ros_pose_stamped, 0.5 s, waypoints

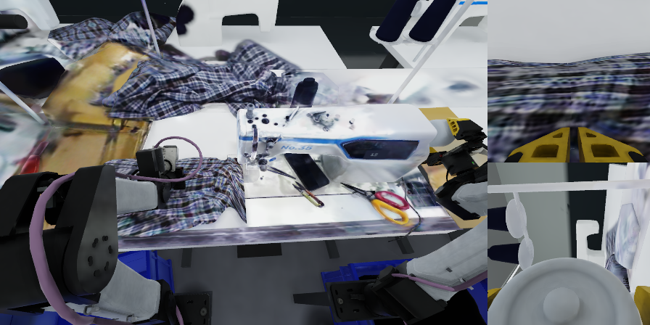R 395 -525 176, 99 10 12, 12 2 -99, 93. L 382 277 21, 71 -1 -71, -1 -100 0, 5. Camera 20 83 596, 56 -5 -82, -6 -100 3
right_pose: {position: {x: 0.3945, y: -0.5250, z: 0.1759}, orientation: {x: -0.490, y: 0.446, z: -0.498, w: 0.560}}
right_gripper: {position: 0.0934}
left_pose: {position: {x: 0.3824, y: 0.2773, z: 0.0213}, orientation: {x: 0.923, y: -0.007, z: 0.384, w: 0.001}}
left_gripper: {position: 0.0052}

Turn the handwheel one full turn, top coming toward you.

right_pose: {position: {x: 0.3686, y: -0.5193, z: 0.1560}, orientation: {x: -0.563, y: 0.551, z: -0.387, w: 0.480}}
right_gripper: {position: 0.0944}
left_gripper: {position: 0.0047}
